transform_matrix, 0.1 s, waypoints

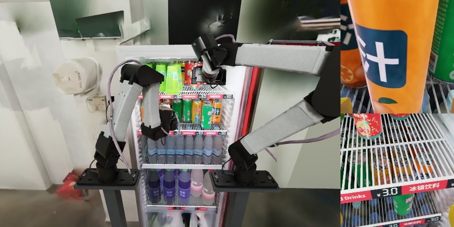R 270 -141 302, 90 -13 -41, -14 -99 0, 79. L 384 55 55, 98 1 -19, 1 -100 1, 71. Camera -413 -2 428, 92 3 -38, 3 -100 -1
right matrix: 0.404 -0.141 0.904 0.270 -0.056 -0.990 -0.129 -0.141 0.913 0.002 -0.407 0.302; gripper: 0.079
left matrix: 0.187 0.012 0.982 0.384 0.011 -1.000 0.010 0.055 0.982 0.009 -0.188 0.055; gripper: 0.071

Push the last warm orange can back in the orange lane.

right matrix: 0.404 -0.139 0.904 0.270 -0.056 -0.990 -0.127 -0.140 0.913 0.001 -0.408 0.302; gripper: 0.080
left matrix: 0.218 0.001 0.976 0.373 -0.009 -1.000 0.003 0.055 0.976 -0.009 -0.218 0.047; gripper: 0.068
